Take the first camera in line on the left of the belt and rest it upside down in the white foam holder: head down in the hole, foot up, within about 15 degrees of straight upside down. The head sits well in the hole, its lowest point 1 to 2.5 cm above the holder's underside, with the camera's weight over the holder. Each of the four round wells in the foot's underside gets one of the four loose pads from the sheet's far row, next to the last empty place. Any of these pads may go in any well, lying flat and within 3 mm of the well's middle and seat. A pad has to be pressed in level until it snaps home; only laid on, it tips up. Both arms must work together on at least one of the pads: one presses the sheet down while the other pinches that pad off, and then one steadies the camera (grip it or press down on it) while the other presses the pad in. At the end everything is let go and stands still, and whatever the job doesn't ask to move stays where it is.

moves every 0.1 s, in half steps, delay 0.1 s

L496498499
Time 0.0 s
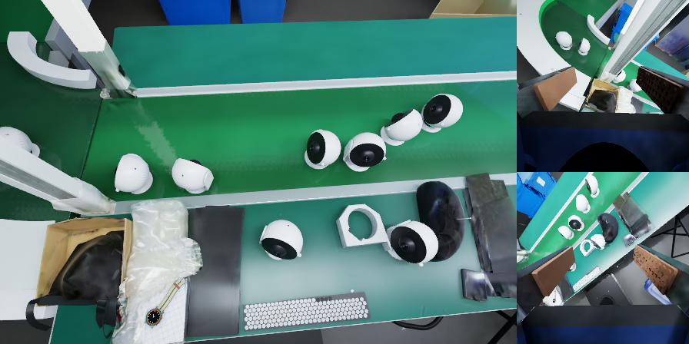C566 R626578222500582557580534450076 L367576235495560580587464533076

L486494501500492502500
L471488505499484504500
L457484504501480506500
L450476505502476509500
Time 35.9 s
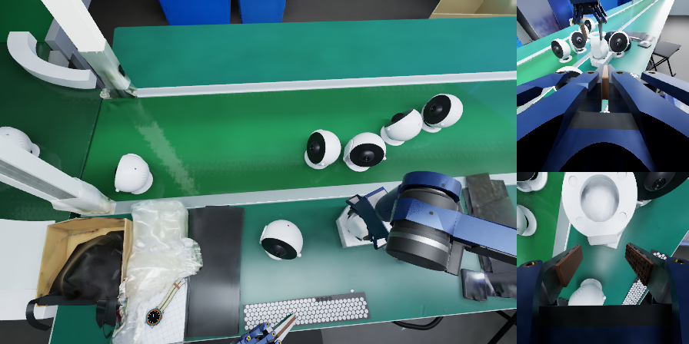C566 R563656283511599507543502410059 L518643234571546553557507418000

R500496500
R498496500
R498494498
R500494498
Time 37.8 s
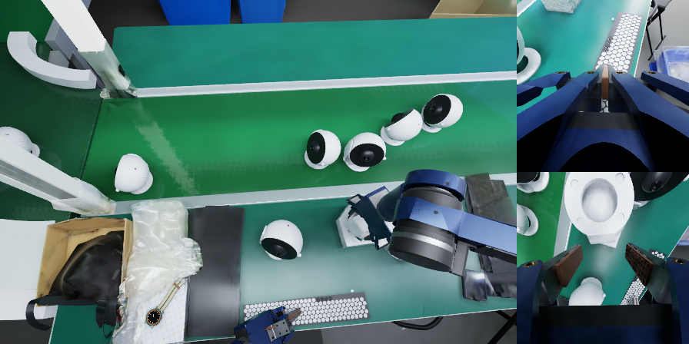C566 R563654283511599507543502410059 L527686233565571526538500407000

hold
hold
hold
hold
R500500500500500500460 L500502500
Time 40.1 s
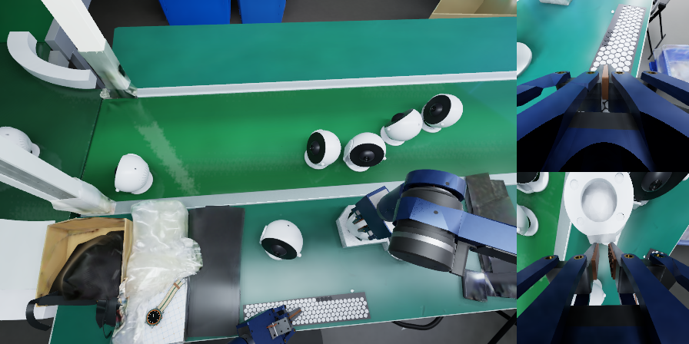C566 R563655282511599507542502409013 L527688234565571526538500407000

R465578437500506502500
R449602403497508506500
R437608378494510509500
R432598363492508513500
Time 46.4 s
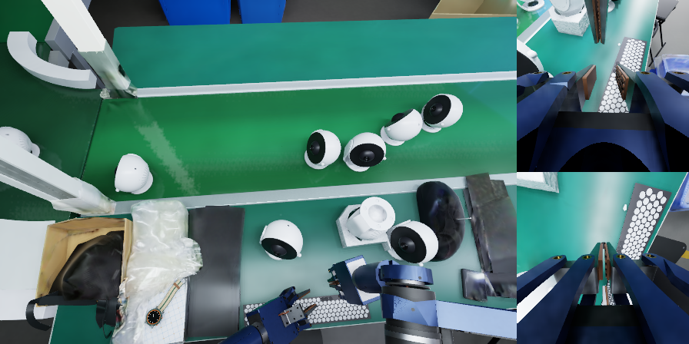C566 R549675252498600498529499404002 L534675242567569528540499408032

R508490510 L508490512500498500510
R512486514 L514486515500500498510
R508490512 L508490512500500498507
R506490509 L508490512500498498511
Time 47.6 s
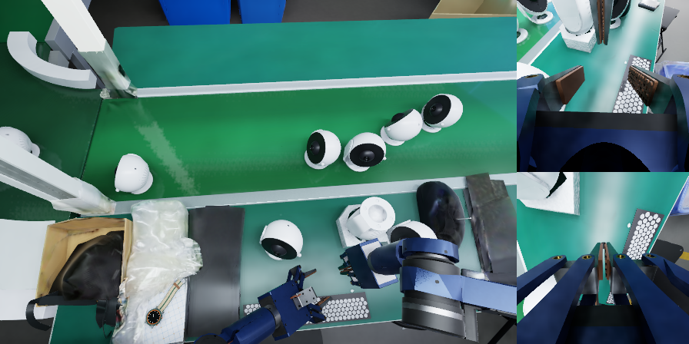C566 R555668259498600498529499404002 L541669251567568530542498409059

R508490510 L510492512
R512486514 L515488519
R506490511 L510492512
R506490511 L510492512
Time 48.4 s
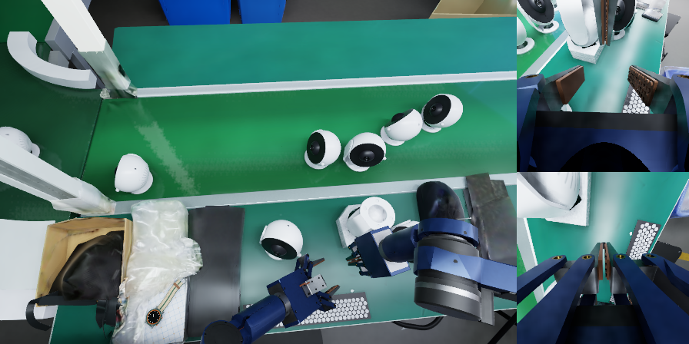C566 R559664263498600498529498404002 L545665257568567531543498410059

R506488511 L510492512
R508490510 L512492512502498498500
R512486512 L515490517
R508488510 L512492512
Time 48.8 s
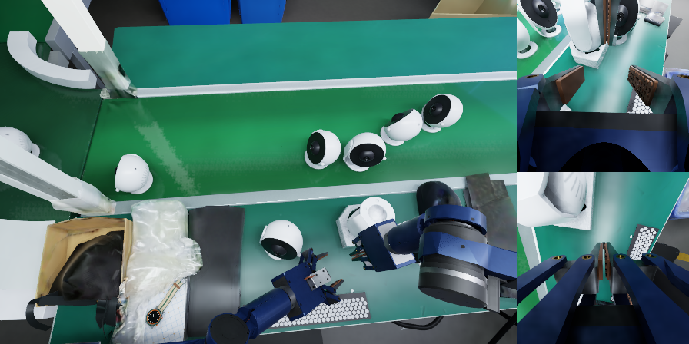C566 R561661266498600497529498404002 L548663260568566532544498410059

R506490511 L510492514
R510486514 L513492519500498498500
R508490510 L512494514
R508490510 L512494514
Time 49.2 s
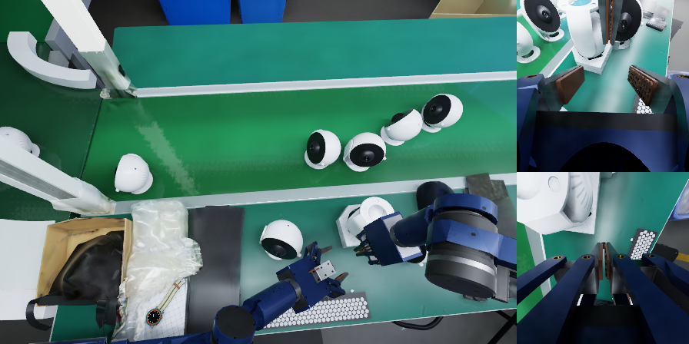C566 R563659268498600497529498404002 L550662263568565533545498411059

R510486514 L515490519
R508490512 L512492514
R508490510 L512494514
R510486512 L513494519500498498500
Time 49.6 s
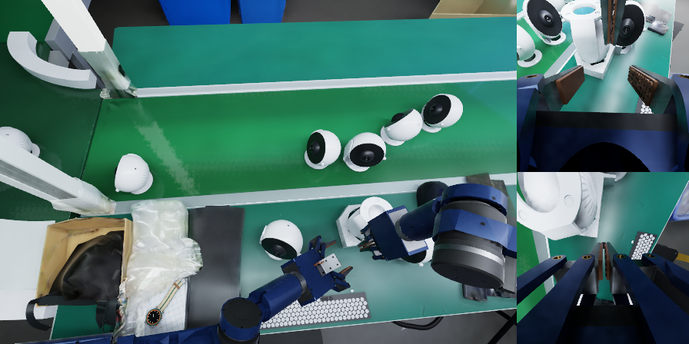C566 R564657270498600497529498404002 L552660266568565533545498411059

R506488511 L512494514
R508490512 L512494514
R510486512 L514494521
R508490510 L511496516
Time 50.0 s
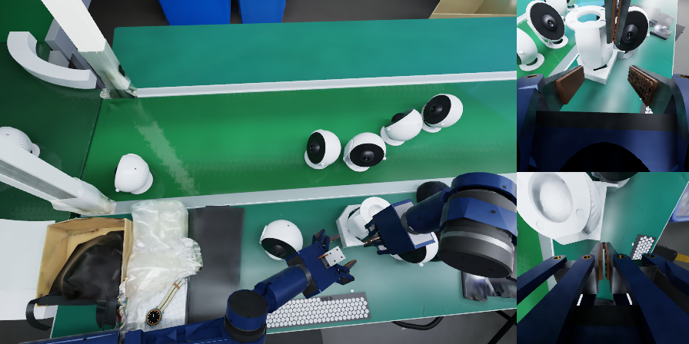C566 R567654273498600497529498404002 L555659271568565533545498411059

R506490511 L510494514500498498500
R508488512498498500500 L513494517
R508488510 L512496514
R506492509 L510498514
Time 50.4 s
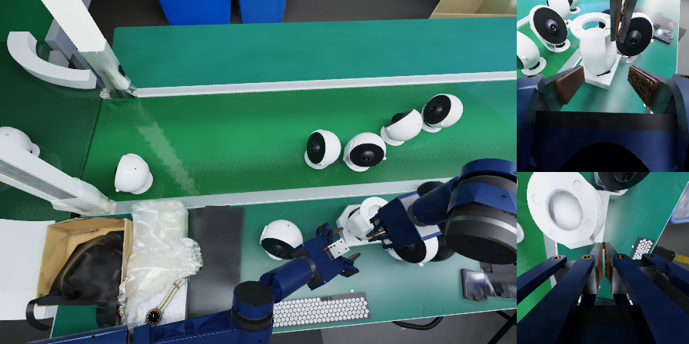C566 R569652276498600497529497404002 L557658274569564534546498411059

R506492509 L509498516500498498500
R506492509 L510498514
R506494509 L508500510
R507498507 L508498510
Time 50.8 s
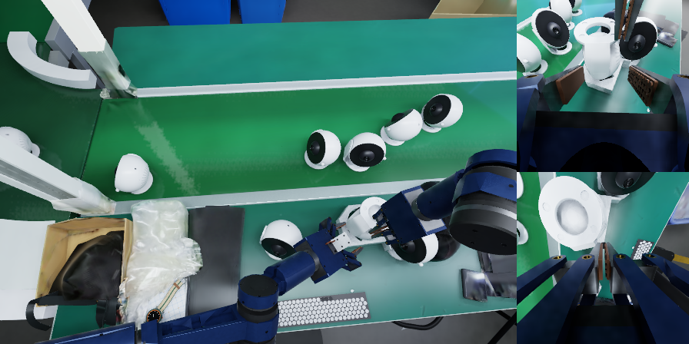C566 R570650277498600497530497405002 L559658277569564535547497412059

R505500505 L506498509
R505500507 L506500509
R505500507 L506500509
R503500505 L505500507
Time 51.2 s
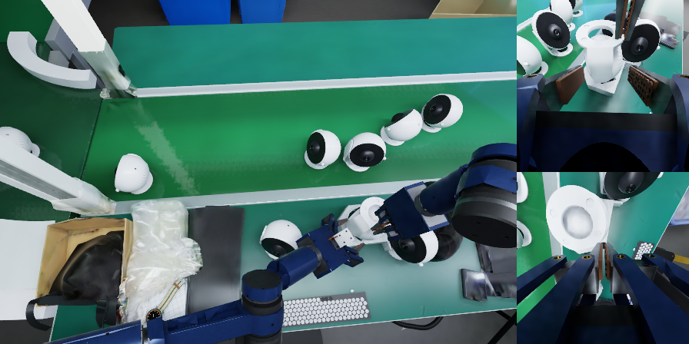C566 R571650279498600497530497405002 L560658279569564535547497412059

R503500505 L505500507
L503500505
R502500502 L504500503
R504502503 L503500505500498498500
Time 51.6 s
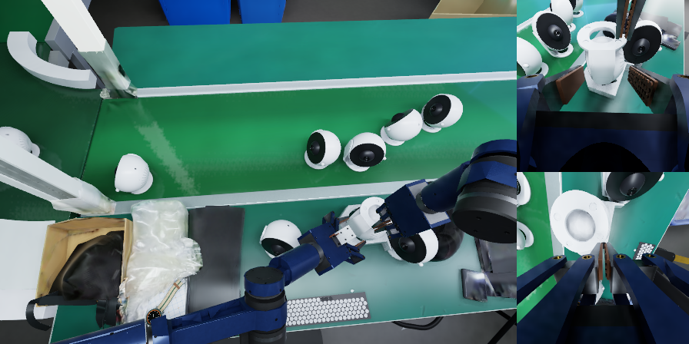C566 R572650280498600497530498404002 L561658280569564535547497412059

R504502503 L503500505
R502502502 L501502504
R502502502 L503500505
R504502503 L503500505
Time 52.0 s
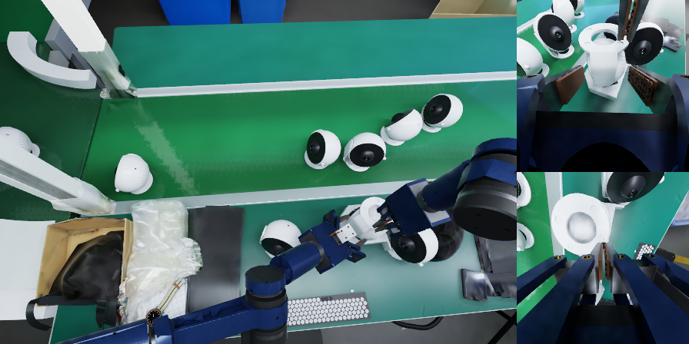C566 R572650281498600497529497404003 L562658282569563536548497412059

R504502503 L504500503
R502500502 L502502502
R502500502 L501500504
R502502502 L503500505
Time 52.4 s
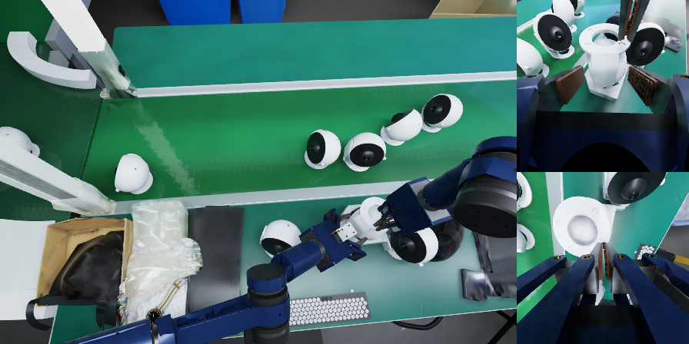C566 R573650281498600497529498404003 L562658282569563535548497412059

R502502502 L504500503
R502502502 L504500503
R502502502 L503500505
hold
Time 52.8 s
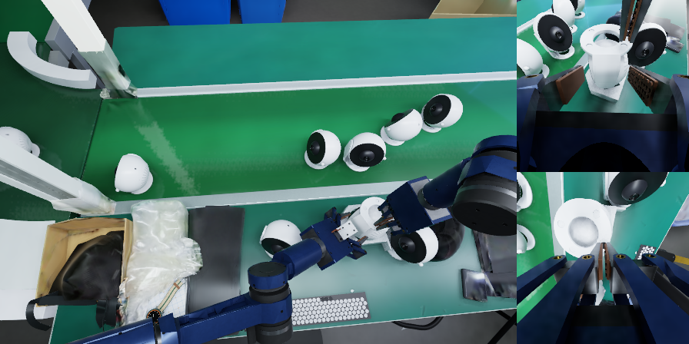C566 R574651282498600497529497404003 L563658283569563536548497412059

hold
hold
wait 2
L504506501
L506510501502498500500
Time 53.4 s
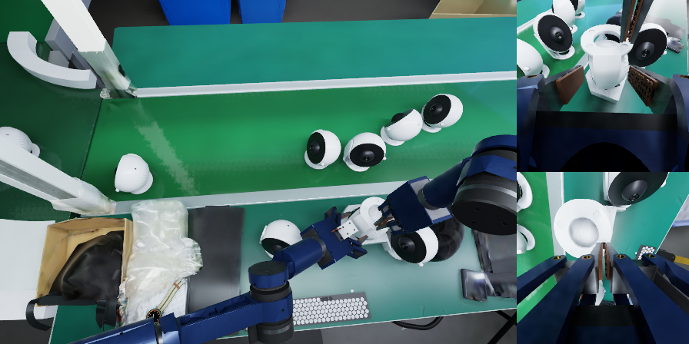C566 R574651282498600497529497404003 L563658284569563536548497412059

L504506501
L504506501
L504508503
L506508501
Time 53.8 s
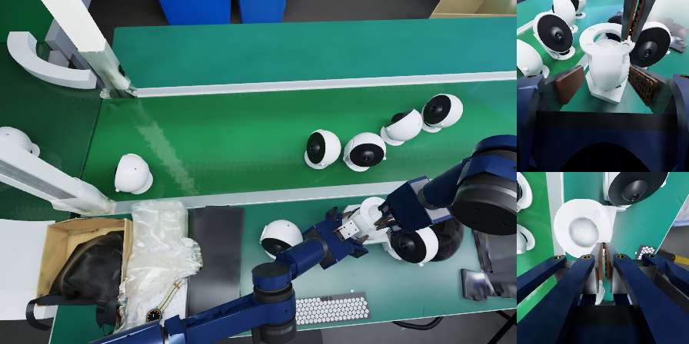C566 R574651282498600497529497404003 L564660284569563537548498413059

L506506501
L506506501
L504506501
L504504501
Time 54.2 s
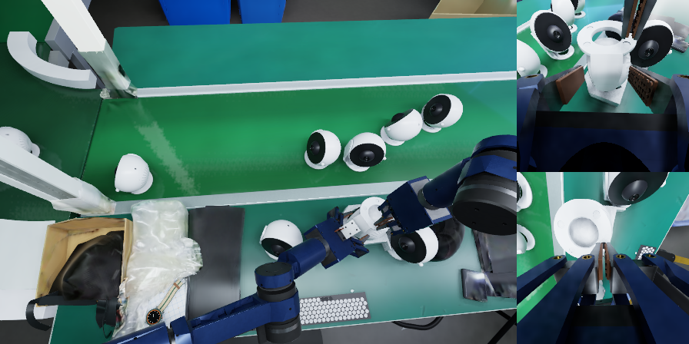C566 R574651282498600497529497404003 L565661284569563537548498413059

L504502503
L504502503
L504502501
L504502501
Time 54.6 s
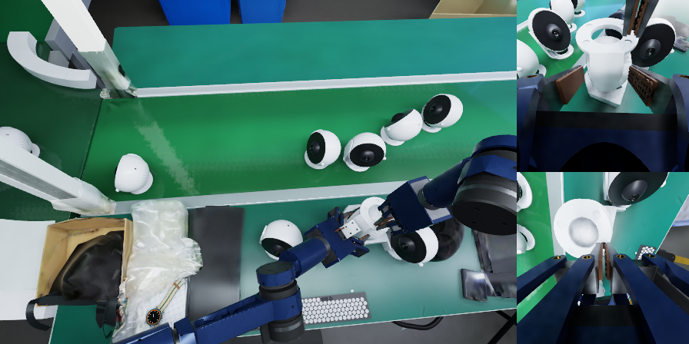C566 R574651282498600497530497404003 L566662285569563537549498413059

L504504503
L504504503
L504502501
L504502501
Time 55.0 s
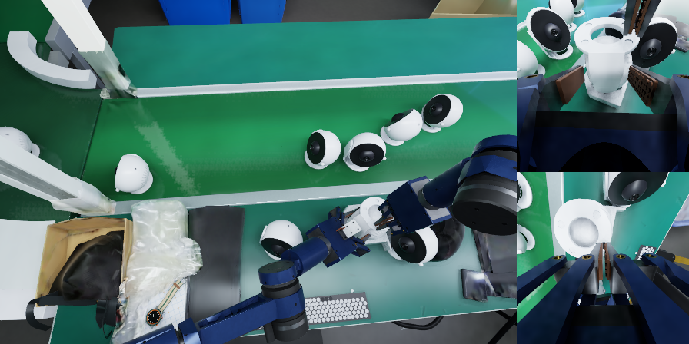C566 R574651282498600497530497404003 L567663285569563537549498413059

L502504502
L502504500
L504502501
hold
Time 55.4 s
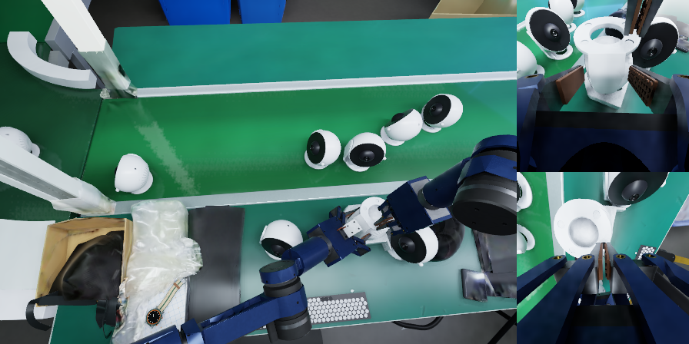C566 R574651282498600497530497404003 L567663285569563537548498413059

L502502500502500500495
L500502500502500500495
L500500500500500500489
L500500502500500500489
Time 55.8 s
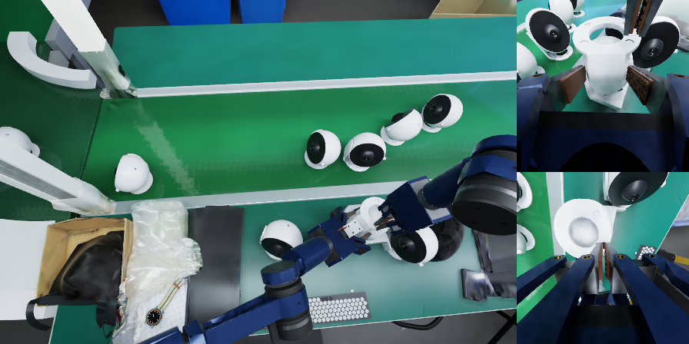C566 R574651282498600497530497404003 L568663285569562537548499412052

L500500500500500500489
L500500500500500500489
L500500500500500500489
L500500500500500500495
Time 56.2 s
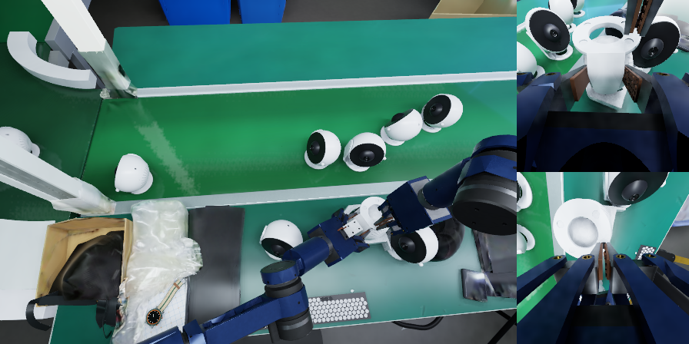C566 R574651282498600497530497404003 L567663286569563537548499412044

L500500500500500500495
L500500500500500500495
L500500500500500500505
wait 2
R502502502
R500506502
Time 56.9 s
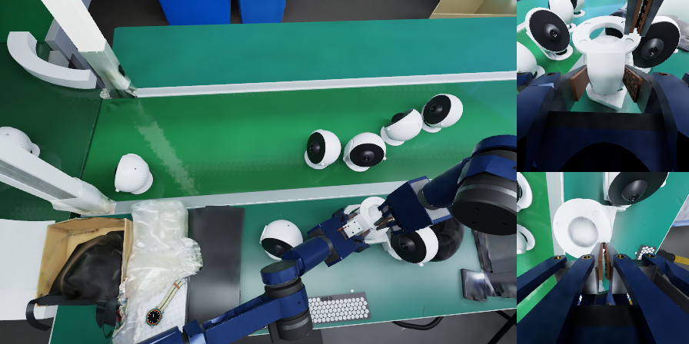C566 R574651282498600497530497404003 L567663286569563537548499412044

R500508500500502502500
R500504500
R500504500
R500506500
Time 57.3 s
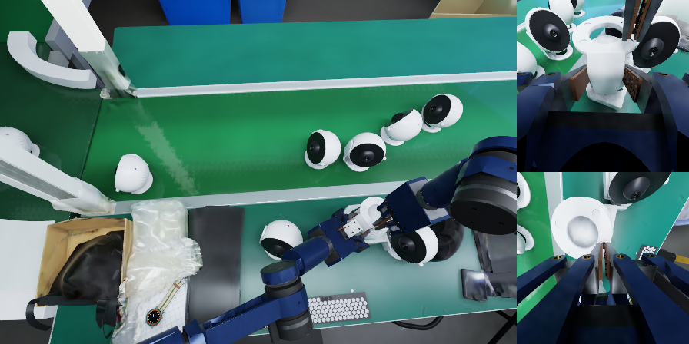C566 R573652282498600496529497404003 L567663286569563537548499412044

R500506500
R500504500
R500504500
R500504500
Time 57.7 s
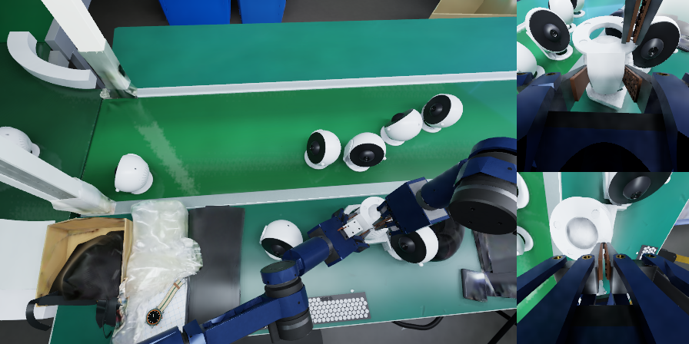C566 R574653282497600496529497404003 L567663286569563537548499412044

R500504500
R500504500
R500504500
R500504500
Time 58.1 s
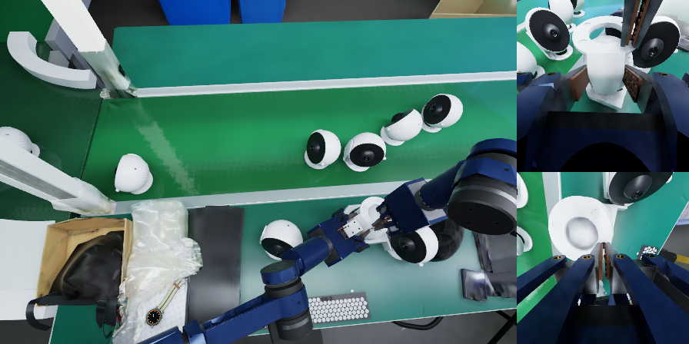C566 R574654282497600496529497404003 L567663286569563537548499412044

R500504500
R500504500
R500504500
R500504500
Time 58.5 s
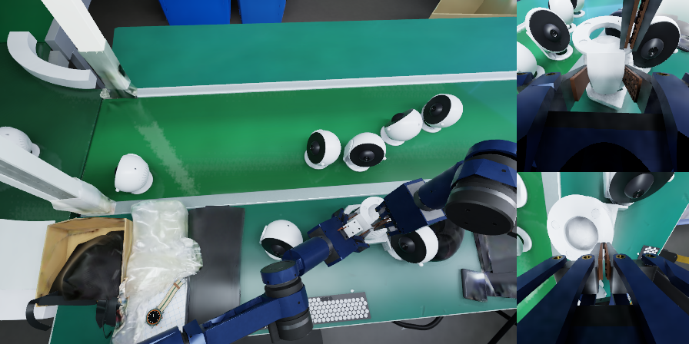C566 R574655282497600496529497404003 L567663286569563537548499412044

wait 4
R500500498
R500498498
R502498500500500500514
R500498500500500500505
R500494500500500500508
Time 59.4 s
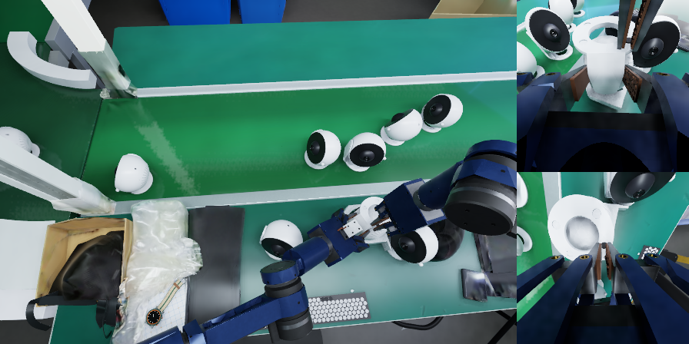C566 R573655282497600497529498404008 L567663286569563537548499412044

R500492500
R500488502500500502505
R500486502
R502490500
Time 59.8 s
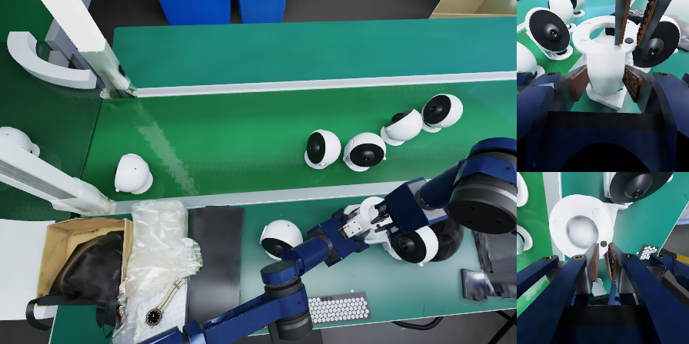C566 R573653282497600496529497404013 L567663286569563537548499412044

R500498500
hold
hold
R504498489
R506496477
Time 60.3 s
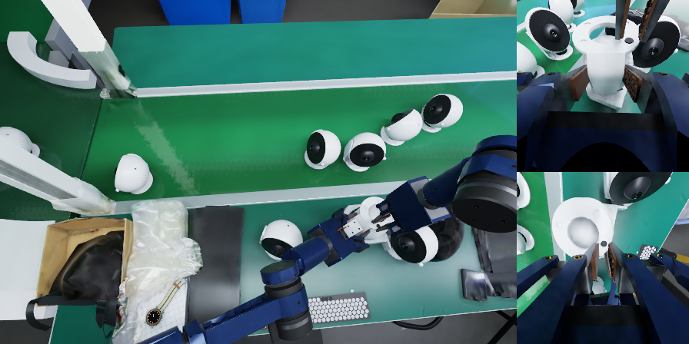C566 R574652281497600496529497404013 L567663286569563537548499412044

R507496475
R507496475
R507496475
R507496475
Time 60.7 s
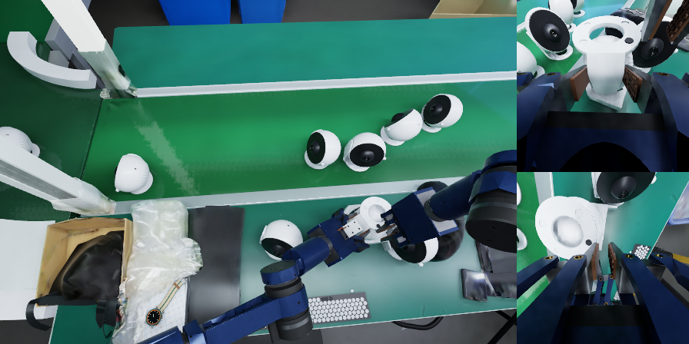C566 R575651275497600496529497404013 L567663286569563537548499412044

R505498487
R501500486
R500500476
R503500472
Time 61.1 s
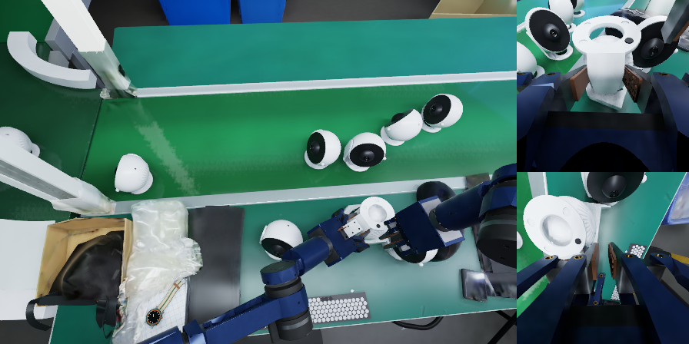C566 R576651271497600496529497404013 L567663286569563537548499412044

R503500474
R503500474
R503500474
R499504473500500498500
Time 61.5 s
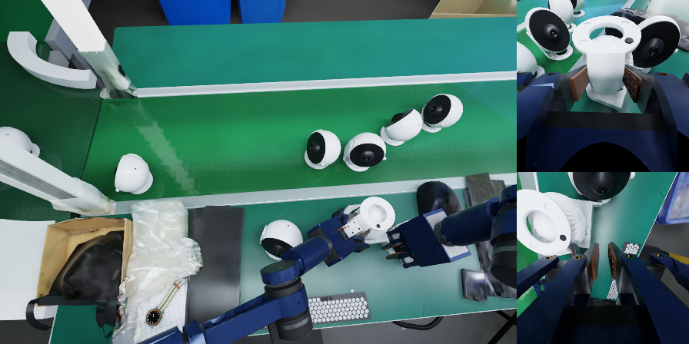C566 R576651266497600496529497404013 L567663286569563537548499412044

R495506473
R493506474
R495506475
R495506475
